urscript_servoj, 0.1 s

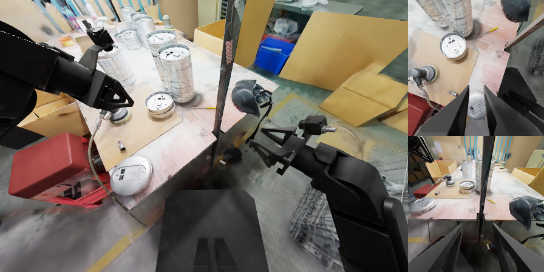R joints 18 24 -1 -144 -38 17 51, 373 -124 185, 71 63 -31, 66 -75 0, 54. L joints 50 -63 -39 138 72 34 -89, 449 234 255, 42 -24 -87, -49 -87 0, 27. Torso joints 140. Base. Camera 215 27 461, 51 1 -86, -1 -100 -1
servoj([0.3099, 0.4114, -0.0196, -2.5065, -0.6626, 0.2979, 0.8941]) # right
rq_move(117) # right
servoj([0.8710, -1.0913, -0.6759, 2.4099, 1.2574, 0.6014, -1.5477]) # left
rq_move(187) # left
set_torso([0.140])
set_base([0.000, 0.000, 0.0000])

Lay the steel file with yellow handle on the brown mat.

rq_move(115) # right
rq_move(183) # left
set_base([0.010, -0.002, -0.0040])
